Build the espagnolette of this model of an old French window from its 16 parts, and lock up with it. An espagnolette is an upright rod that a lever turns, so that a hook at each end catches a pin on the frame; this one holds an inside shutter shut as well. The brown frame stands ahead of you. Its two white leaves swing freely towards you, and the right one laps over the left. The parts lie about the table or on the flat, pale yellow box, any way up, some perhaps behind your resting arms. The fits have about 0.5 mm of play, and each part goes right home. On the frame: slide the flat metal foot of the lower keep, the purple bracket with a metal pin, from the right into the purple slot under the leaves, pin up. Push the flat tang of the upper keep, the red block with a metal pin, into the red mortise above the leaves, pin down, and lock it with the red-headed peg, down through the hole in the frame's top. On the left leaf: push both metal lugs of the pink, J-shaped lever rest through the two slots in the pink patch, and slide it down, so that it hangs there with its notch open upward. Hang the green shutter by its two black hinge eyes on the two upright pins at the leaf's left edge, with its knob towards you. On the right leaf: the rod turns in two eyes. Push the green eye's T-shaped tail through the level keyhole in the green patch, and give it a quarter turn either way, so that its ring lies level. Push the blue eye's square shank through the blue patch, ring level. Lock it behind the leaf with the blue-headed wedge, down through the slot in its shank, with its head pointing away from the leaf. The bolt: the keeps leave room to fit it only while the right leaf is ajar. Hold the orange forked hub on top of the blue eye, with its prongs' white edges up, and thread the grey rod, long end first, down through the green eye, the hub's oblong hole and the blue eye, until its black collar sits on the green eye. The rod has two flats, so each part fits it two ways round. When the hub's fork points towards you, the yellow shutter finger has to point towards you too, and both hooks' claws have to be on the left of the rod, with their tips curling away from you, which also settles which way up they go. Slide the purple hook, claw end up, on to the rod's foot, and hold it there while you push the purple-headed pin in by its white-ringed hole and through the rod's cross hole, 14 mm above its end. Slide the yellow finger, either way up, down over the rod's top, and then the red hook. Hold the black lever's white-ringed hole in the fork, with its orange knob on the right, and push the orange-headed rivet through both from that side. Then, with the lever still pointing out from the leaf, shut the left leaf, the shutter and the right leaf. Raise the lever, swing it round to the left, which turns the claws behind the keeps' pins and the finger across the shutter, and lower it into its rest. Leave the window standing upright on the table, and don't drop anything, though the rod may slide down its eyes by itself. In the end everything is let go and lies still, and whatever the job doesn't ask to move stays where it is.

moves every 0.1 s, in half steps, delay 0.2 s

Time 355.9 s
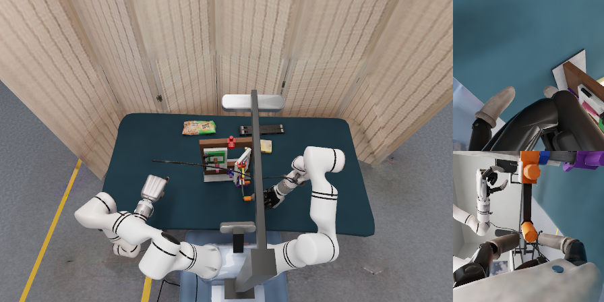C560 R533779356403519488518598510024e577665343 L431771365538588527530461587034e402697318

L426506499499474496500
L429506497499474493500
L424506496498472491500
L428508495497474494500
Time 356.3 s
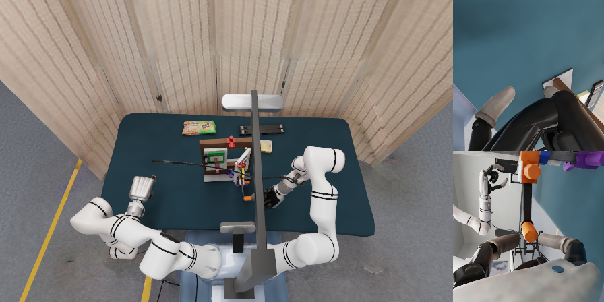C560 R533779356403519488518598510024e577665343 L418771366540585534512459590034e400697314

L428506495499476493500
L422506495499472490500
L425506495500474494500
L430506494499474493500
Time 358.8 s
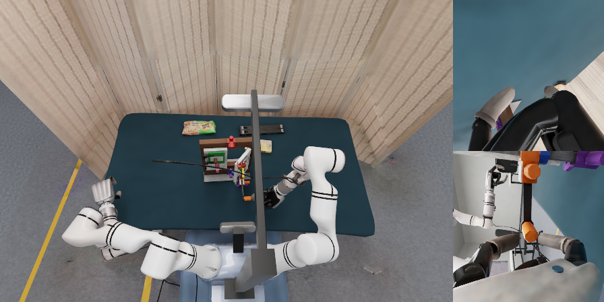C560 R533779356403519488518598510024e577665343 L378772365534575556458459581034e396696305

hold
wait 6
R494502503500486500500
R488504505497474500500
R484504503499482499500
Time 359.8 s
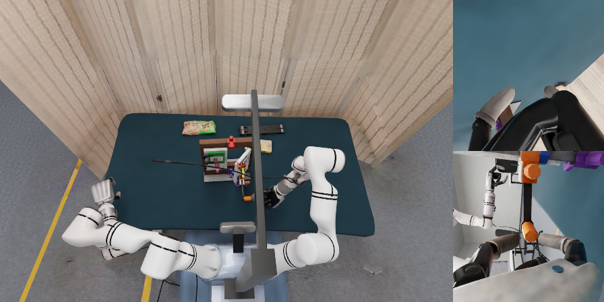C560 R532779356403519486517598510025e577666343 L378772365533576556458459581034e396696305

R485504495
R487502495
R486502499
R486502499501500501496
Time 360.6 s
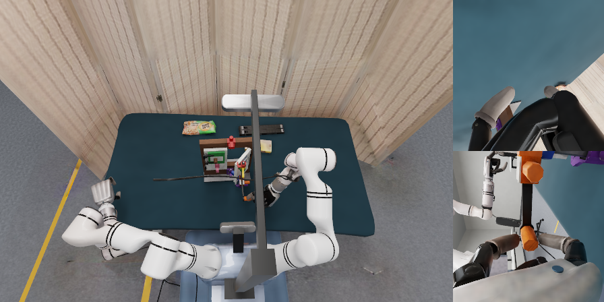C560 R528780355404518477516598510018e572668345 L378772365534576556458459581034e396696305

R499500501500500500485
R500500500500500500486
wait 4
R497498506497496500490
R495496510494492500490
R494494511493490498490
R495494510493492498490
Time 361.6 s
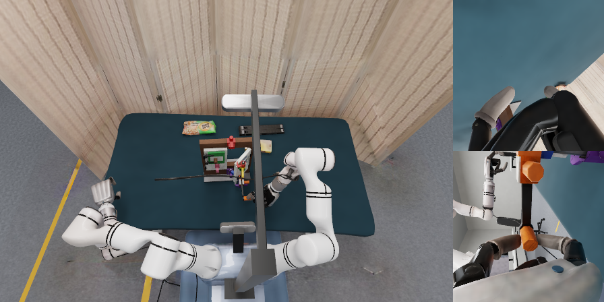C560 R527779356405518474516598508018e571669345 L378772365534576556458459581034e396696305

R495496507496494498490
R495496507496494498490
R495496510494492500490
R495496510497492500490
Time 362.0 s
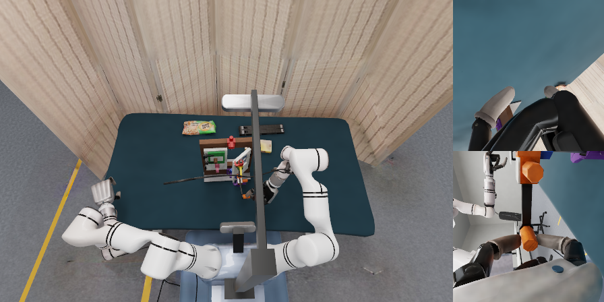C560 R526778358406517470517598505018e568671346 L378772365534576556458459581034e396696305

R498498510497492500490
R498500513499492499490
R497502511500494500490
R498502510500494500490
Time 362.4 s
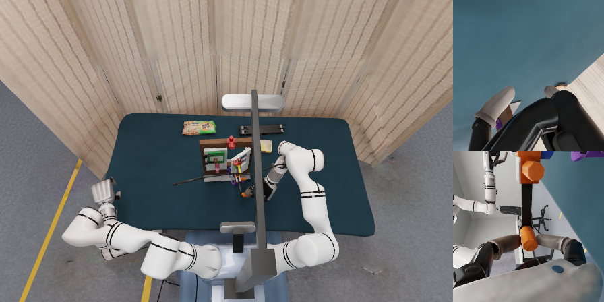C560 R525778360408517464516599504018e566675347 L378772365534576556458459581034e396696305

R498500513500492500490
R497500511500494500490
R497500511500494500490
R498500513500494500490
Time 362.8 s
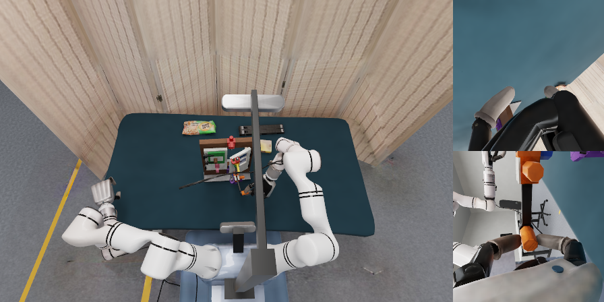C560 R525778362410517460516599505018e565678348 L378772365534576556458459581034e396696305

R497500514500494500490
R498500513500494500490
R497500514500492500490
R498500513500494500490
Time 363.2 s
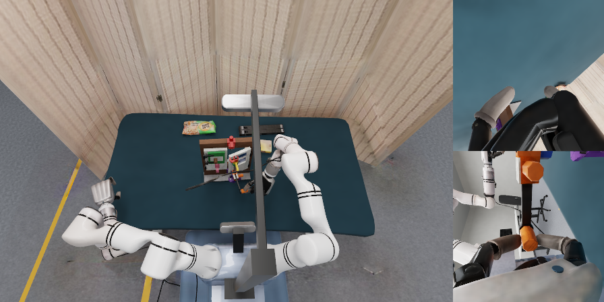C560 R524778364412517456516599506018e564681349 L378772365534576556458459581034e396696305

R497500511
R494500511
R492500510
R491500505500506500490
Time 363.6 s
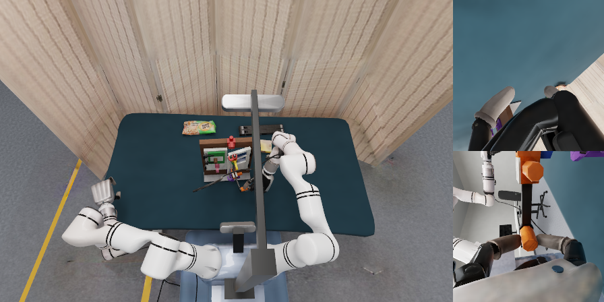C560 R524778367413517453516599506018e564685350 L378772365534576556458459581034e396696305

R487500504500510500490
R484498506500512500490
R484496509501512501490
R485496508501512501490
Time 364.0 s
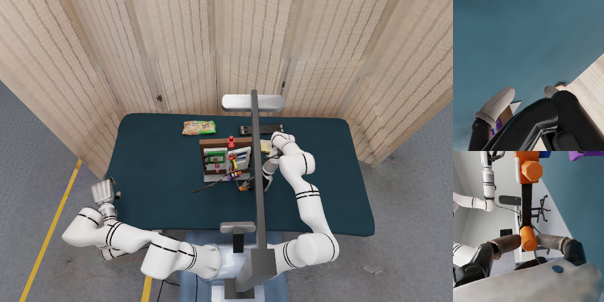C560 R522778368411517457517599505018e563685350 L378772365534576556458459581034e396696305

R488498508501508501490
R488498508503506500490
R485498508501510499490
R485496508500510500490
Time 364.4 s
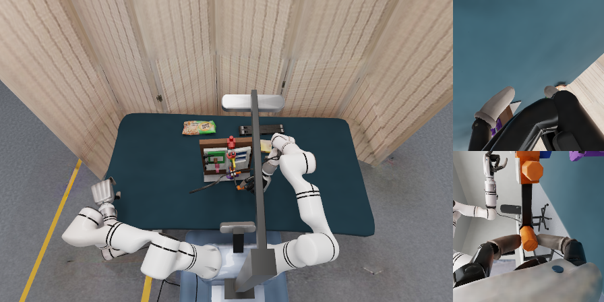C560 R520778368408517464517599503018e563683349 L378772365534576556458459581035e396696305

R488498508501508501490
R490498507501506501490
R490498507501506501490
R493496507
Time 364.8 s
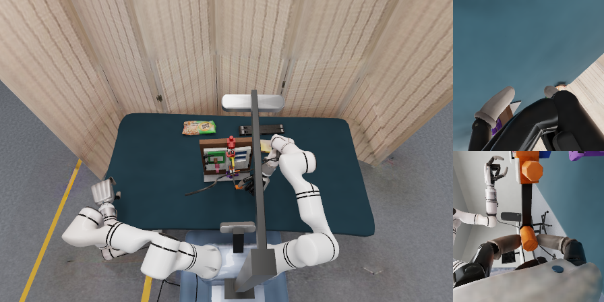C560 R518778369406517469517599502018e563681349 L378772365534576556458459581035e396696305

R493496507501504499490
R494498505
R497498503
hold
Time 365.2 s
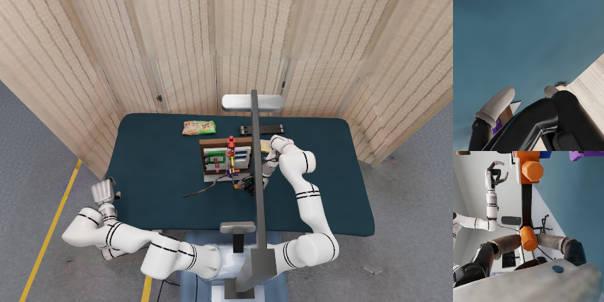C560 R517778370406517472517599502018e562681349 L378772365534576556458459581035e396696305

R498498504
R498498504
R498498504
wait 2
R497494503493502501490
R496488504486504499490
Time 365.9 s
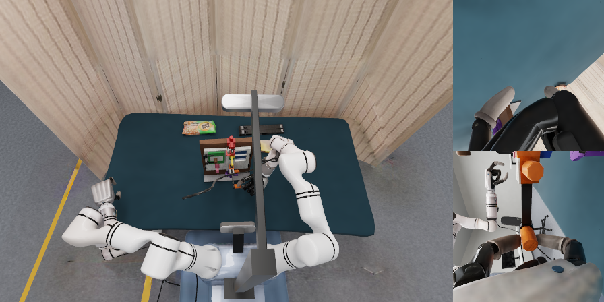C560 R517778370406517472517599502018e562681349 L378772365534576556458459581035e396696305

R500494500490502498490
R497494500492502500490
R496490501486506499490
R494490503483508499490
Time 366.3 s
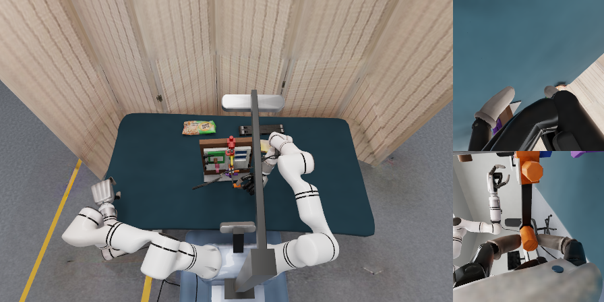C560 R516776370405515473517598495018e562684349 L378772365534576556458459581035e396696305

R493490501486508499490
R491490502487510501490
R490490501487512501490
R493494501493508501490
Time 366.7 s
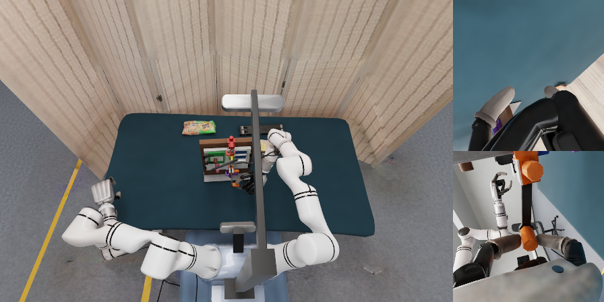C560 R514774370404513477518597482018e562689350 L378772365534576556458459581035e396696305

R491494502493508501490
R489492502490512501490
R486492502490512501490
R489494502491510502490
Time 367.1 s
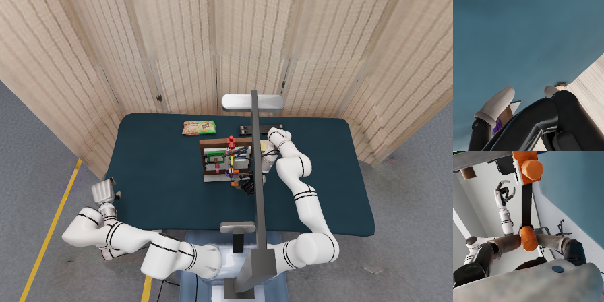C560 R513773370402512484516595474018e562691350 L378772365534576556458459581035e396696305

R489494502494512503490
R487494504494514503490
R486492505494516503490
R486492505494514503490
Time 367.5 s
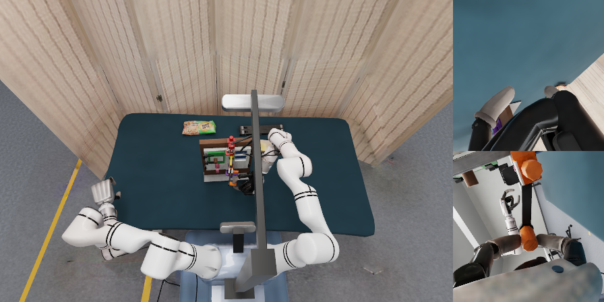C560 R511772370401510492513594467018e563691350 L378772365534576556458459581035e396696305

R486492505496514501490
R486494505496516501490
R484494506496516501490
R484494506497516503490
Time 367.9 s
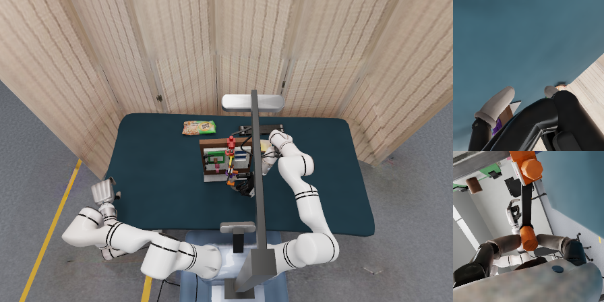C560 R508771370400509501509592462018e563688350 L378772365534576556458459581035e396696305

R490496504499510501490
R491496505499510501490
R487496506499512501490
R484496506499516501490
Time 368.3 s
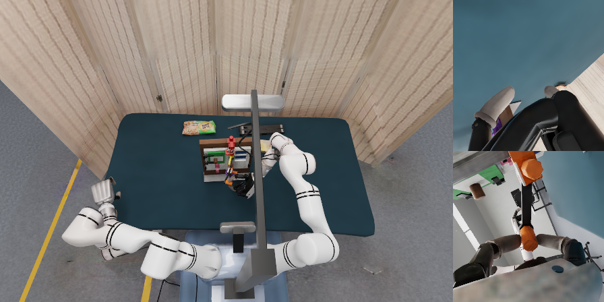C560 R506770371401509510504591459018e564685350 L378772365534576556458459581035e396696305

R484494506499516501490
R490496507499512501490
R488496508500512503490
R485496508500514503490
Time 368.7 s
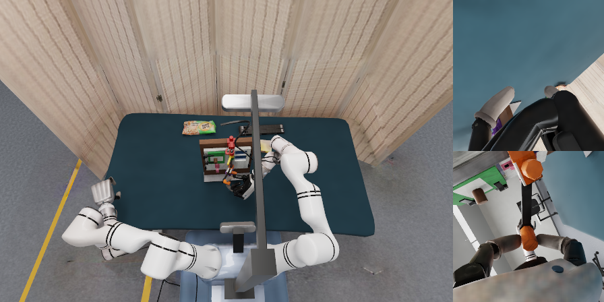C560 R504770371402508519499590457018e564682349 L378772365534576556458459581035e396696305

R485496508500516500490
R487496509500518500490
R491496508500512500490
R490496509500510500490
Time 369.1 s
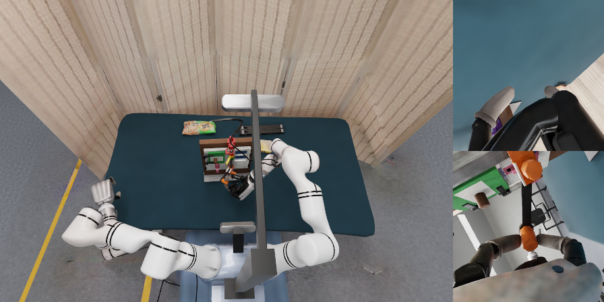C560 R501770372405508530493590456018e564678348 L378772365534576556458459581035e396696305

R487496509501514501490
R485498511501518501490
R487496509500518503490
R491496508500510500490
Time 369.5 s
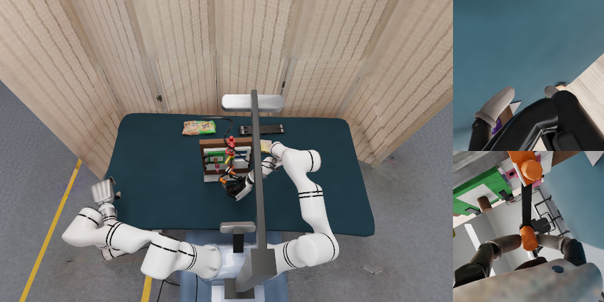C560 R499770373408508538490589457018e564676348 L378772365534576556458459581035e396696305

R491498508500510500490
R488498511501514501490
R488498511501516501490
R488496511500518500490
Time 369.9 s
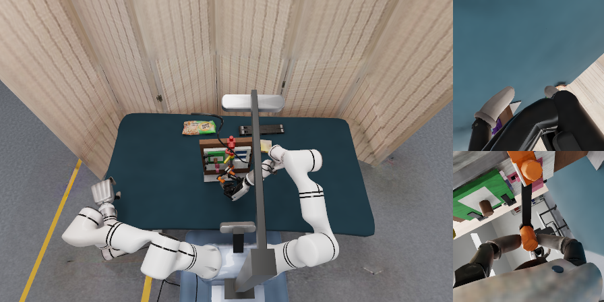C560 R497769374412507547484589457018e565674347 L378772365534576556458459581035e396696305

R492496510500512500490
R492496510501512501490
R490498509501514501490
R490498512500518500490
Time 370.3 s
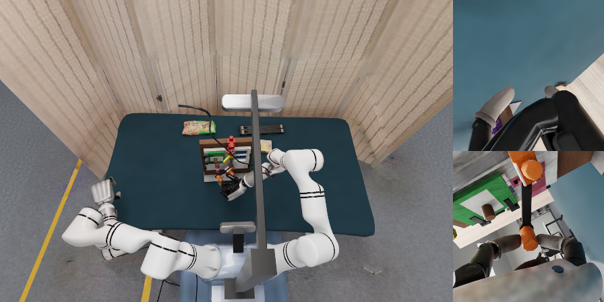C560 R495769375416507554481589459018e565673347 L378772365534576556458459581035e396696305

R490498512500518500490
R491496508501510499490
R491496508501510499490
R491498511500514500490
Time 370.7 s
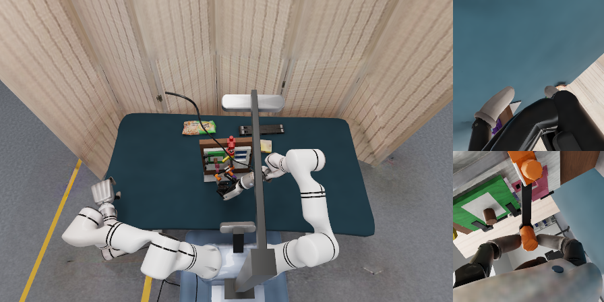C560 R493769377423507563476589461018e566672346 L378772365534576556458459581035e396696305

R490498512501516501490e515504502
R490498512501518501490
R495498510500512500490
R495498510500512500490
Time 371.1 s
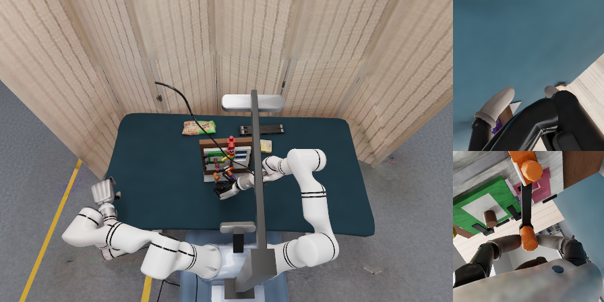C560 R491769379429507570473589464018e567672346 L378772365534576556458459581035e396696305

R494498511500514500490
R492498512499518501490
R492500512500518500490
R495500510499514501490
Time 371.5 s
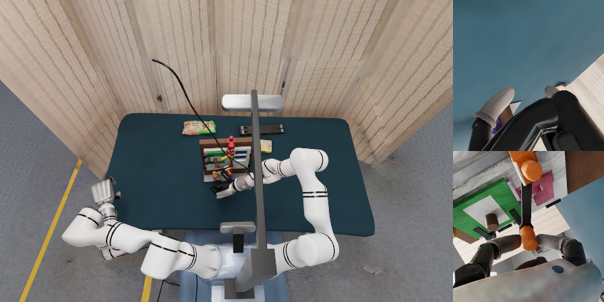C560 R490769381437506577469589467018e570674347 L378772365534576556458459581035e396696305

R497500511496516501490
R497500511497518500490
R495500513499522501490e563602507
R496498517504516499490
